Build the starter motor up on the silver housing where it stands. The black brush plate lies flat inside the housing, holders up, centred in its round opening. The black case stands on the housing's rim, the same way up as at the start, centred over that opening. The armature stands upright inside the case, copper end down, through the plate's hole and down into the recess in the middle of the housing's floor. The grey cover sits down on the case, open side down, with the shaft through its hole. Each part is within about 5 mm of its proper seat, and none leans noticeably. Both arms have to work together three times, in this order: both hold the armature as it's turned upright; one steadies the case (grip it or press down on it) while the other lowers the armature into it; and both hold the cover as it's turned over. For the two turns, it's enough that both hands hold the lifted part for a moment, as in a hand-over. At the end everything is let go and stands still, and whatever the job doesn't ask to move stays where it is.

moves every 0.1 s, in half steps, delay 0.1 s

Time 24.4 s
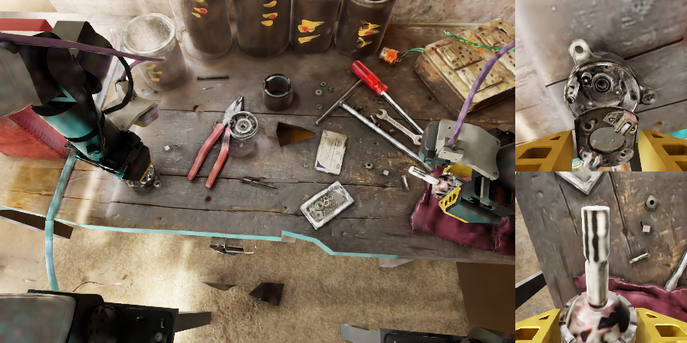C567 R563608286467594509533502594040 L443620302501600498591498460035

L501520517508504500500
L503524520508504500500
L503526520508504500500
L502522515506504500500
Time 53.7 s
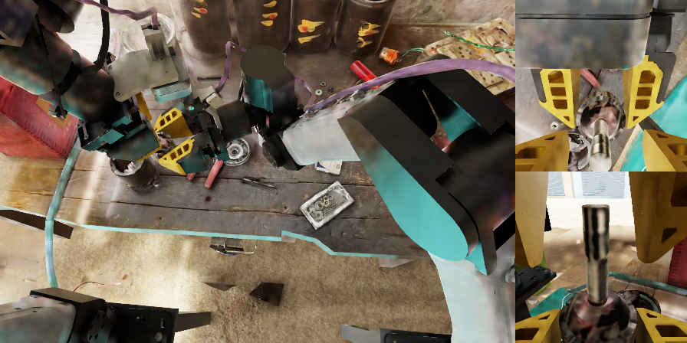C567 R461602302407500463463503593040 L463592302529595507539495408040

R499498504 L501500504
R499498504 L501500504
L501500504
L501500504
hold
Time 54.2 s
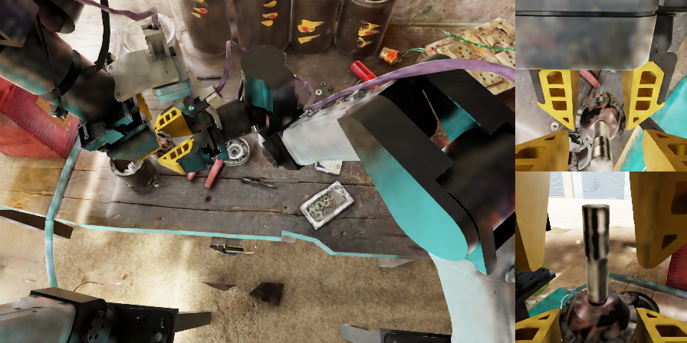C567 R461601302407500463463502593040 L463592302529595507539495408040

hold
hold
hold
hold
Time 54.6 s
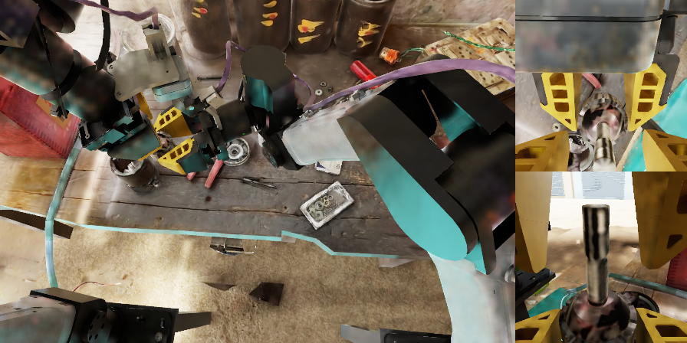C567 R461601302407500463463502593040 L463592303529595508539496408040

L500500500499500498460
L500500500498500499460
L500500500500500500483
L501500496498500499490
